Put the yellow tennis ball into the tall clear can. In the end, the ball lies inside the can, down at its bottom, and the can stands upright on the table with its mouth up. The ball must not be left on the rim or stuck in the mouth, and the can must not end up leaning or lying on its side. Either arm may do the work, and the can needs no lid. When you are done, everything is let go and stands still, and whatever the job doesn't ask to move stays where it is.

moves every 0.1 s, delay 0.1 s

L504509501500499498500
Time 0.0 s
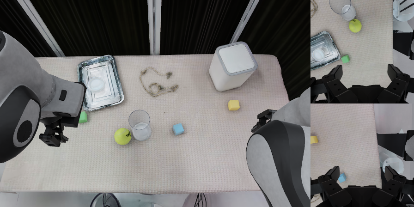C567 R570645277497600496487495401085e557557163 L446643293500600501490501401085e432558176

L509519502501497496500
L513531504501495494500
L513535504501495493500
L509525504501496494500
L509525503502495493500
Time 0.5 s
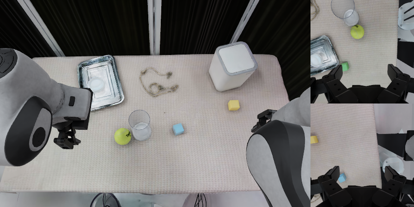C567 R570645277497600496487495401085e557557163 L451656295510599503498503400085e431556181

L511528503502494491500
L511533503501494491500
L510533504502494491500
L511530505502493490500
L510530503502494491500
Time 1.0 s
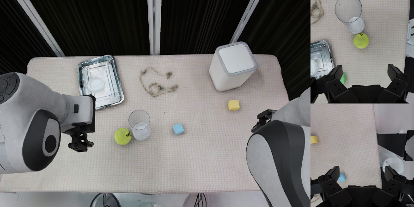C567 R570645277497600496487495401085e557557163 L456670296524597507510505401085e429553189

L510532504502494491500
L512531506502494491500
L511531504502494491500
L509527504501495493500
L508520504501497494500
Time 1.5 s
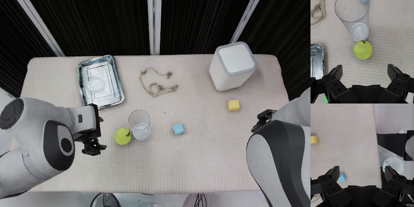C567 R570645277497600496487495401085e557557163 L462687297538592513521505402085e428550207

L506518504501497496500
L505515504501497497500
L504510503
L503508503501499498500
L502507503
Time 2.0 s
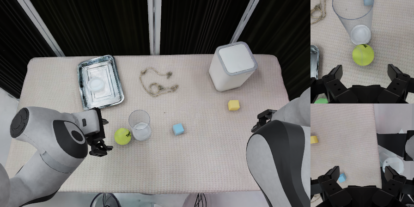C567 R570645277497600496487495401085e557557163 L464692298542590515525505403085e430550217

L503508502501499499500
L502507503
L502507503500499499500
L502508502500499498500
L502505502
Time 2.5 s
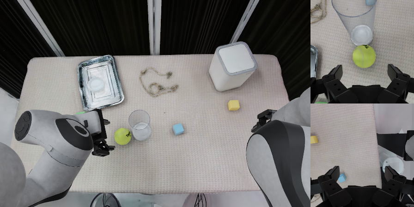C567 R570645277497600496487495401085e557557163 L465696299544589516526505404085e433550222

L500502501
hold
hold
L503505501
L506511502
L511521504
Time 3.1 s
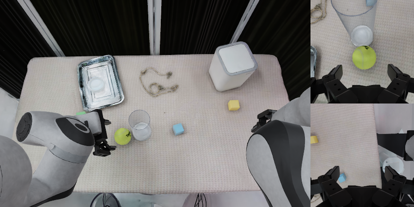C567 R570645277497600496487495401085e557557163 L466698299544588516527505404085e437551225

L512524506
L509518505
L506513504
L505511503
L506513503
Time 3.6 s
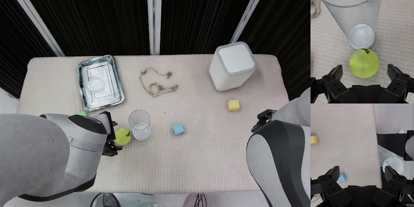C567 R570645277497600496487495401085e557557163 L471706300544588516527505404085e447554235

L506512504
L505508503
L503505501
L503505501
L503506502
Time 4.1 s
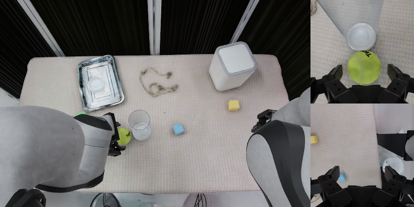C567 R570645277497600496487495401085e557557163 L473710301544588516526505404085e452557239

L503508502
L503507501
L502504501500500501460
L502503501500500501460
L501502501500499501460
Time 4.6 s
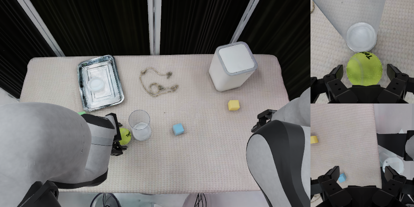C567 R570645277497600496487495401085e557557163 L474713302543589516526505404068e454558241

L501502501500499500460
L500501500500500500460
L500502500500500500460
L500502500500500500460
L500502500500500500460
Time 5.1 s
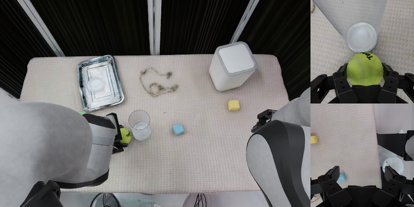C567 R570645277497600496487495401085e557557163 L474713302543589517527505404060e454558241

hold
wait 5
L498490499
L496479498
L493462497498500503490
L491454496497500506490
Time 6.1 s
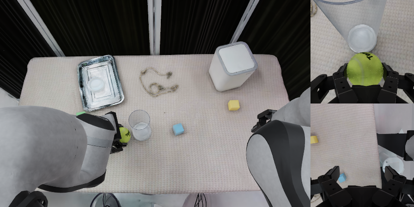C567 R570645277497600496487495401085e557557163 L472706302542589516527505404060e448555235

L493449496496500510490
L495446496495500513490
L498441499494500516490e470495431
L502430502494500520490e482498428
L512429507494500524490e497500442
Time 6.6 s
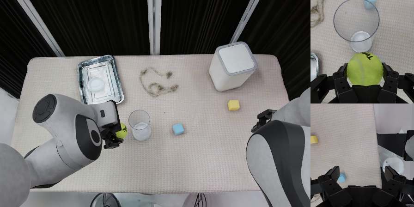C567 R570645277497600496487495401085e557557163 L475683301529595507523500403060e435550216

L518434511493499527490e510500465
L521455515495498523490e517500493
L521477515497498514490
L515499510499499505490
L508503507499500503490
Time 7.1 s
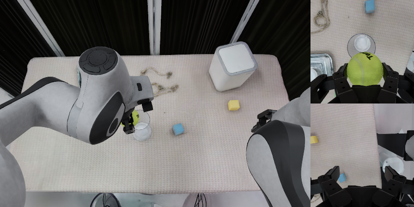C567 R570645277497600496487495401085e557557163 L484669306505600500525499403060e437550209

L509495506
L509496504500500502490
L506499504
L506499504500499502490
L506498505
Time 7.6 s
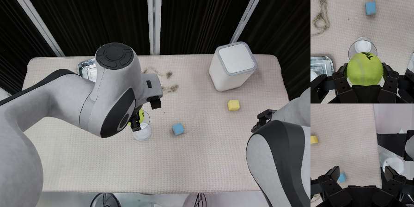C567 R570645277497600496487495401085e557557163 L488669308502600499525499403060e440550214

L507498504500500502490
L507499504
L504498502
L501498502
L499498501
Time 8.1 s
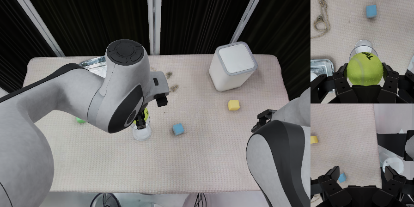C567 R570645277497600496487495401085e557557163 L491669309501600499524499403060e441550216

L499498501
L499498501
L499498501
L499498501
hold
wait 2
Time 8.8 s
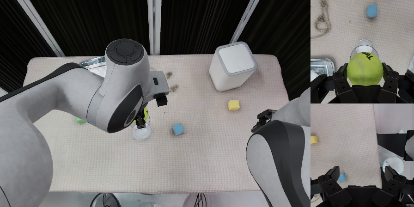C567 R570645277497600496487495401085e557557163 L490668309501600499525499403060e441550217

hold
L500509500
L501516500
L501520500
L502516501
L502510501
L502508501
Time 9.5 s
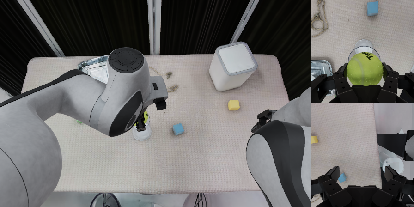C567 R570645277497600496487495401085e557557163 L490675309501600499525499403060e442550220

L502509500
L502509500
L501509501
L501508501
L501505501
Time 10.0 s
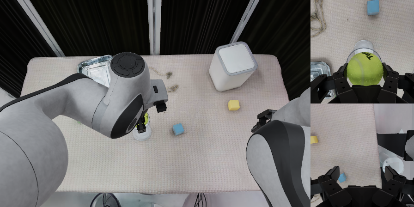C567 R570645277497600496487495401085e557557163 L490680308501600499525499403060e443551222

L501502501
hold
hold
hold
hold
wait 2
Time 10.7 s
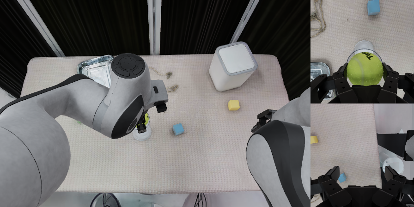C567 R570645277497600496487495401085e557557163 L491680309501600499525499403060e444551223

hold
L500500500500500501525
L500500500500500501525
L500499500500500500525
L499498500499500500518
L499498499499500500510
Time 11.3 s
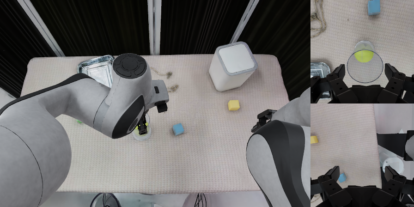C567 R570645277497600496487495401085e557557163 L491680309500600499525499403084e444551222

L500498500
L501490500
L500482499
L500467498
L500460498
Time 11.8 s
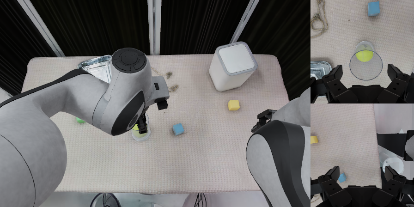C567 R570645277497600496487495401085e557557163 L491673309500600499525499403085e442550219

L500459498
L500463499
L499473498
L500479499
L500491498
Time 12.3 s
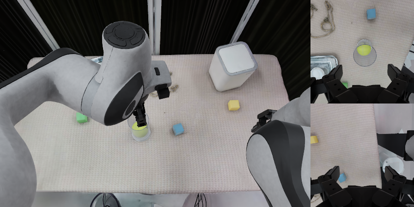C567 R570645277497600496487495401085e557557163 L491656309500600499525499403085e439550211

L500497499
hold
hold
hold
hold
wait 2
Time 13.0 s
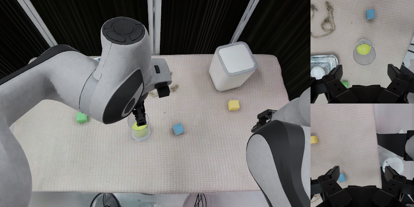C567 R570645277497600496487495401085e557557163 L491655309500600499525499403085e438550210

hold
hold
hold
hold
hold
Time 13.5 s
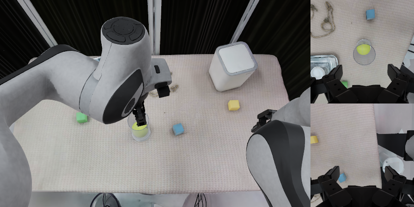C567 R570645277497600496487495401085e557557163 L491655309500600499525499403085e438550210

hold
hold
hold
hold
hold
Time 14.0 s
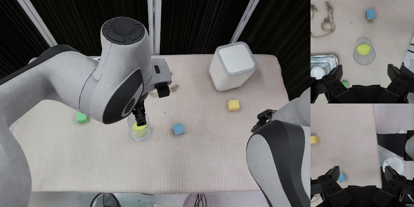C567 R570645277497600496487495401085e557557163 L491655309500600499525499403085e438550210

done
